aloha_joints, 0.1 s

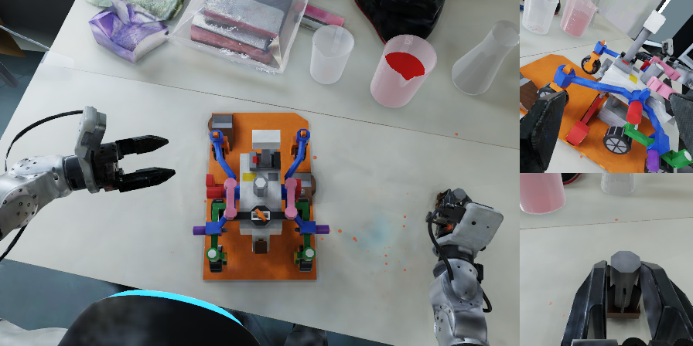R joints -5 -57 20 14 63 -12 -5, 343 -346 52, 95 -17 -25, -18 -98 0, 20. L joints -38 86 -57 -1 -99 -2 -52, 297 136 155, 41 -90 -15, -78 -43 46, 73. Camera 83 -44 682, 37 6 -93, 16 -99 0
[-0.670, 1.494, -0.986, -0.013, -1.732, -0.029, -0.912, 0.89, -0.088, -0.995, 0.343, 0.238, 1.106, -0.217, -0.087, 0.24]

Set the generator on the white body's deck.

[-0.670, 1.494, -0.986, -0.013, -1.732, -0.029, -0.912, 0.90, -0.087, -0.995, 0.344, 0.233, 1.106, -0.216, -0.091, 0.08]
